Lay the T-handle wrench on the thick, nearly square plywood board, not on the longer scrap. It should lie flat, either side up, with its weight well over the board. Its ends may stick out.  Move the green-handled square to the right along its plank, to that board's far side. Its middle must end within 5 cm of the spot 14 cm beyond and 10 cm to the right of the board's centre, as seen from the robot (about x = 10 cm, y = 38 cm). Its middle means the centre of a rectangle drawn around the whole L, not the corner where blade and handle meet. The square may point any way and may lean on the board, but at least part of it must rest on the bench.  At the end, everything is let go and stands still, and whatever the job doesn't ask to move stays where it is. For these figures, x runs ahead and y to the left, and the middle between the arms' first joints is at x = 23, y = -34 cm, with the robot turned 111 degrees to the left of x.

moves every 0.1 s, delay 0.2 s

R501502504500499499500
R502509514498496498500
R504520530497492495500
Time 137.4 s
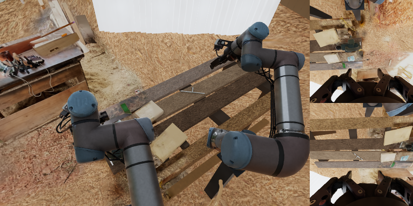C548 R586657464475586544416503446088 L432665363476590537415499448087

R504535549494487492500
R503552567492482489500
R500572582490477486500
R494594591489473484500
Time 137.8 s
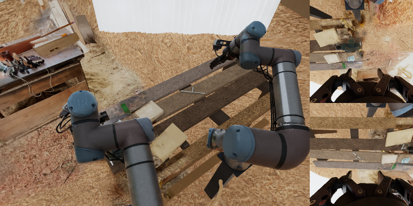C548 R586661470476588540419504442088 L432665363476590537415499448087

R493579572491478487500
R487595573490475486500
R481611572490473485500
R483592556492478488500
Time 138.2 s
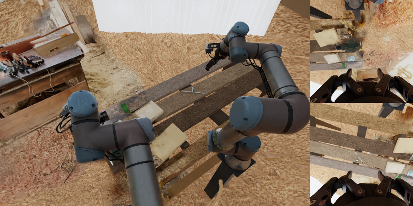C548 R586680489480594528432507427088 L432665363476590537415499448087

R478610555491475487500
R473623550490473487500
R477600537492478489500
R473612533491476489500
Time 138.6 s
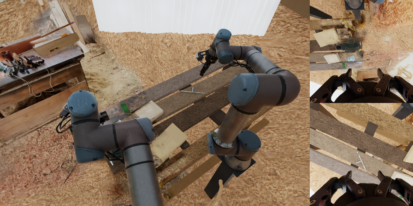C548 R582704504486598517449507414088 L432665363476590537415499448087

R472615526491476489500
R472617520491476489500
R474608514492478490500
R479585508493483492500
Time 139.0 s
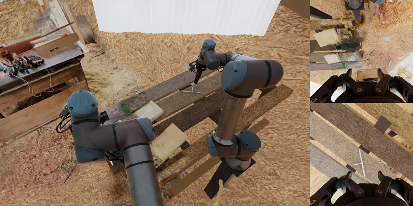C548 R576731513493599507468505405088 L432665363476590537415499448087

R486557504496488495500
R492534502497493497500
R495518501499496499500
R497509501
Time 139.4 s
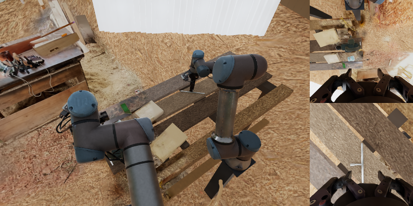C548 R571752515499600501483500402088 L432665363476590537415499448087

R498504501
R499502501
hold
hold
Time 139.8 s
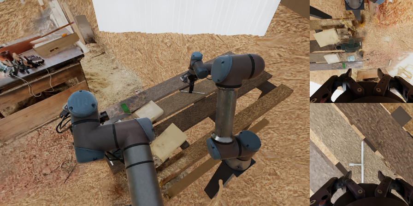C548 R570755515500600500485500401088 L432665363476590537415499448087

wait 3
R501505501
R503511502
R503511502
R503515502
R504516501
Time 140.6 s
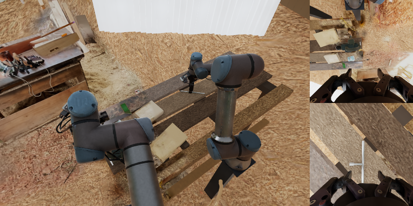C548 R570757516500600500485500401088 L432665363476590537415499448087

R503517501
R503516501
R502514500
R502510500
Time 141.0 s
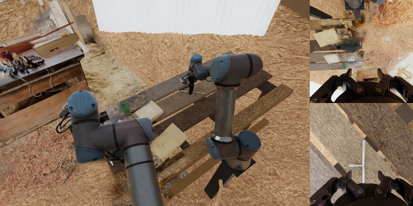C548 R570760516500600500486500401088 L432665363476590537415499448087

R501508500
R501505500500500500460
R501503500500500500460
R501502499500500500460
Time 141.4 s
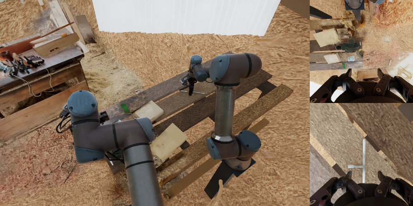C548 R571763516500600500486500401088 L432665363476590537415499448087

hold
R501501499500501499460
R501500500500501499460
R501500500500501499460
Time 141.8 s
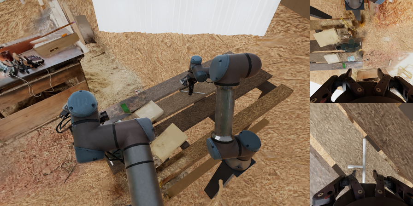C548 R571763516500600500486500401054 L432665363476590537415499448087

R501500500500500500460
R500500500500500500462
R500500500500500500476
R499500500500500500490
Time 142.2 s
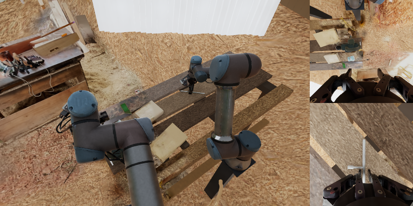C548 R571764516500600500485500401018 L432665363476590537415499448087

R500500500500500500491
R499500500500500500491
R500500500500500500491
hold
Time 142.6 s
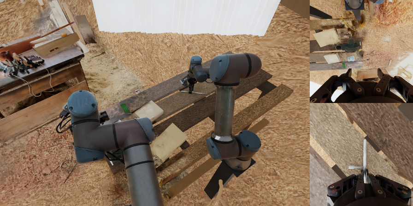C548 R571764516500600500485500401010 L432665363476590537415499448087

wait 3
R500495500
R500490500
R500484500
R500478501
R500477501
R500477501
R500479501
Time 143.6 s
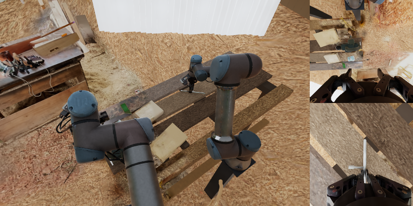C548 R571761516500600500485500401010 L432665363476590537415499448087

R500484501
R500488501
R500492501
R500495501
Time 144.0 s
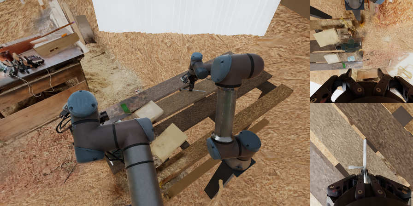C548 R571757516500600500485500401010 L432665363476590537415499448087

R500497501
R500497501
R500498501
hold
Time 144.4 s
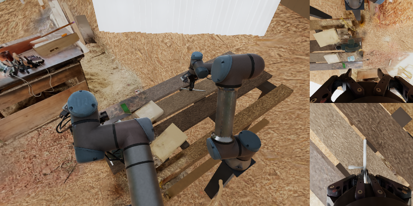C548 R571755516500600500485500401010 L432665363476590537415499448087

hold
hold
hold
hold
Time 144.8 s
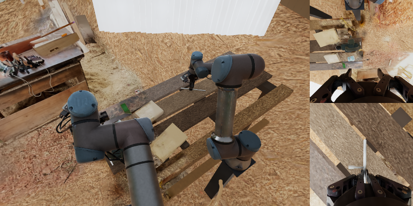C548 R571755516500600500485500401010 L432665363476590537415499448087

R492500498500499500491
R470498492500498500491
R437495481500496500491
R400493465499493500491
R366491445499491500491
R387493450499492500491
R371491433499491500491
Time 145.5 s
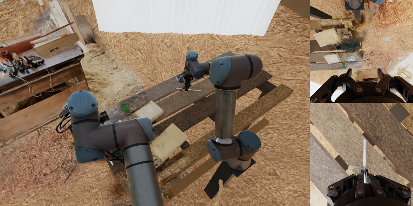C548 R558753513500600501488501401010 L432665363476590537415499448087

R406494447499493500491
R389492427500492500491
R417495442500494500491
R400493421500493500491
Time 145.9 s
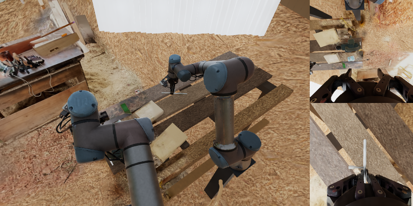C548 R529751499500600500495500400010 L432665363476590537415499448087

R393492404500492500491
R414494419499493500491
R414493411499493500491
R426494415499493500491
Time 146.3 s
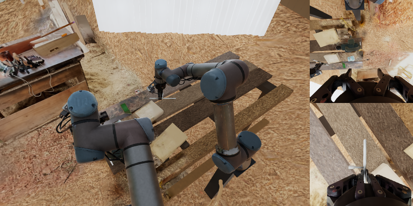C548 R506749482500600501501501400010 L432665363476590537415499448087

R440495427499494500491
R458497447500496499491
R475499466
R487500481
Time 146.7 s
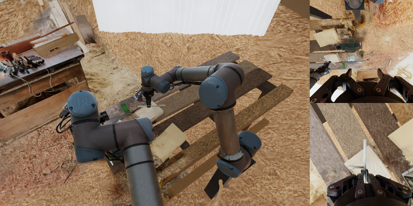C548 R487747462500600500507500400010 L432665363476590537415499448087

R495501491
R498502495
R499502498
R500502499
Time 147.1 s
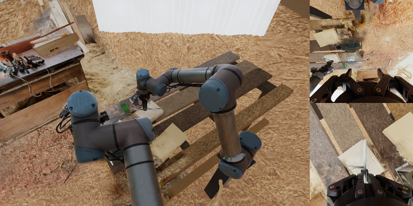C548 R483746456500600500508500400010 L432665363476590537415499448087

hold
hold
hold
hold
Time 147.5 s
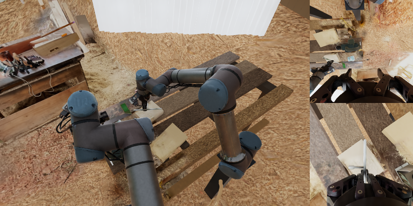C548 R483747456501600500508500400010 L432665363476590537415499448087

hold
R500506500
R500511500
R500511500
R501515500
R501516500
R500515500
R500513500
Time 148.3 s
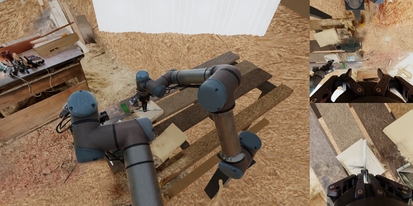C548 R483749456501600500508500400010 L432665363476590537415499448087

R500511500
R500508500
R500506500
R501504500500500501540
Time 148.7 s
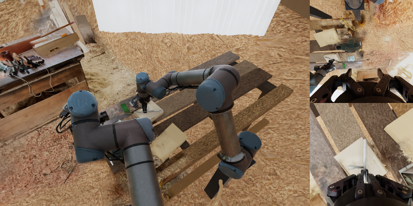C548 R483753456501600500508500400010 L432665363476590537415499448087

R501503500500500501540
R501502500500500500540
R500501500500500500540
R500495500500500500540
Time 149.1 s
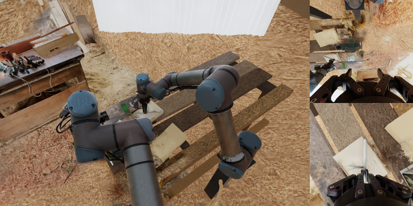C548 R483754456500600500508500400015 L432665363476590537415499448087

R500490500500500500540
R500484500500500500539
R499478500500500500538
R499476501500500500531
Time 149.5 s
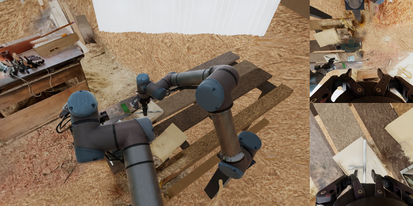C548 R483754456500600500508500400053 L432665363476590537415499448087

R499477501500500500518
R499478501
R499483500
R499487500
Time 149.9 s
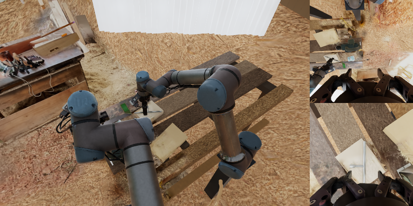C548 R483749456501600500508500400088 L432665363476590537415499448087

R499491500
R499494500
R499495500
R499496500
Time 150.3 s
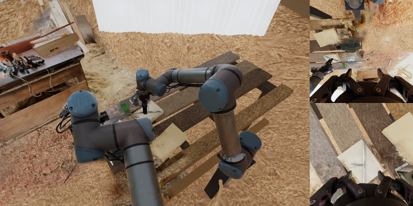C548 R483747456501600500508500400088 L432665363476590537415499448087

R499497500
R500498500
hold
hold
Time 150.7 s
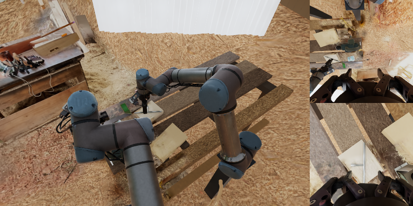C548 R483746456501600500508500400088 L432665363476590537415499448087

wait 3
R499501500500501500500
R495501502500504500500
R489502505500509500500
R482503508500514500500
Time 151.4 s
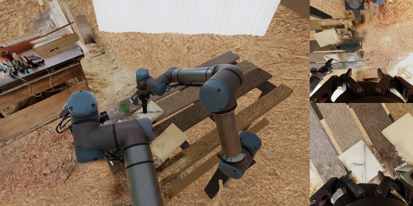C548 R483745456500600500508500400088 L432665363476590537415499448087

R476504510500520500500
R469505513500525500500
R464506514500530500500
R459507515500534500500
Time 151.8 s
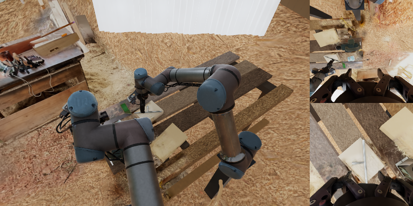C548 R479746457500600500497500400088 L432665363476590537415499448087

R456509516499538500500
R454510516499540500500
R453511515499541500500
R453513514500541500500
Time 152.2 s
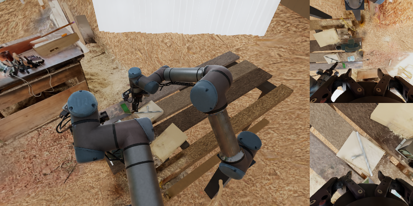C548 R470747461500600500470500404088 L432665363476590537415499448087

R454513512500540500500
R456514510500539500500
R460514509500537500500
R464513507500533500500
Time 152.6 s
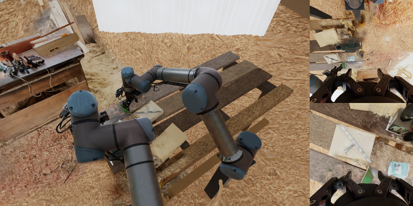C548 R459750464500600500440500420088 L432665363476590537415499448087

R470512505500529500500
R475510504499523500500
R482508502499517500500
R489506501499511500500
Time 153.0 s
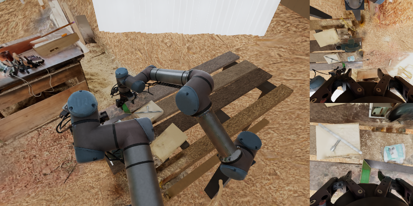C548 R450752466500600500420500440088 L432665363476590537415499448087

R493504501500506500500
R497503500500503500500
R498502500
R499502500
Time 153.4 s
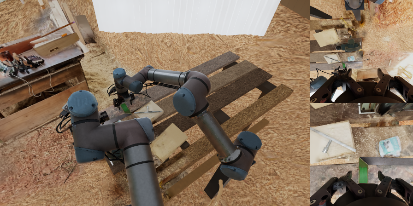C548 R447754467500600500414500449088 L432665363476590537415499448087

hold
hold
hold
hold
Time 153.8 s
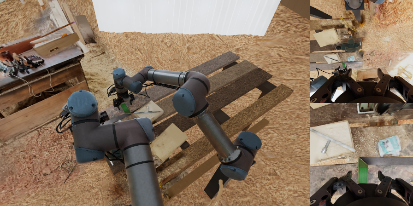C548 R446754467500600500413500450088 L432665363476590537415499448087

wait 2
R500504501
R500509501
R500515501
R501519501
R501519501
R501519501
R501518502
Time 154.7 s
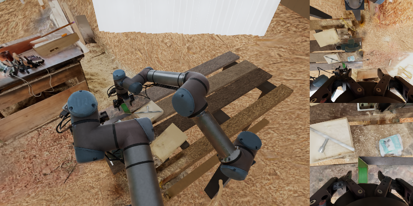C548 R446757467500600500413500450088 L432665363476590537415499448087

R501515502
R501513502
R501510501
R501508501
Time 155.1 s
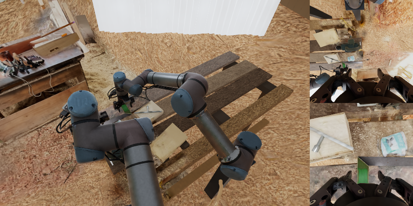C548 R446761467500600500413500450088 L432665363476590537415499448087

R501505501
R501504501
R501503501500501500460
R501502501500501500460
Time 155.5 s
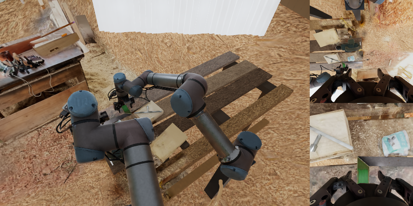C548 R446763467500600500413500450088 L432665363476590537415499448087

R502501501500501500460
hold
R501500500500500500460
R500499500500500500460
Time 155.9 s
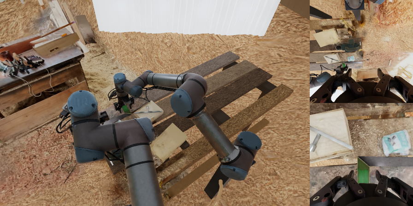C548 R446763467500600500413500450068 L432665363476590537415499448087

R500499500500500500460
R499498500500500500460
R499499500500500500460
R499499500500500500460
